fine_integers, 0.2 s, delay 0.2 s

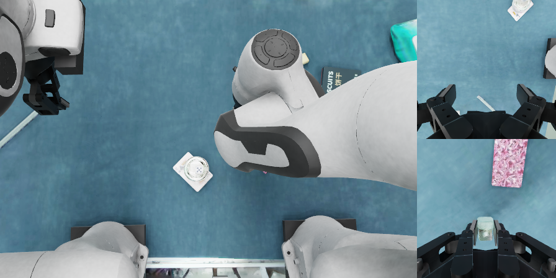R 324 -72 68, -2 2 -100, -75 66 3, 23. L 323 252 315, -2 -1 -100, -100 0 2, 85. Camera 129 32 868, 16 -2 -99, -2 -100 2
32430,-7153,6837,12826,-28528,-450,2287,32276,25210,31518,22078,-22109,-112,8495

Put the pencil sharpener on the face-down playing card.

23913,-11191,6232,12945,-28610,-15,17,32272,25210,31515,22077,-22109,-113,8493
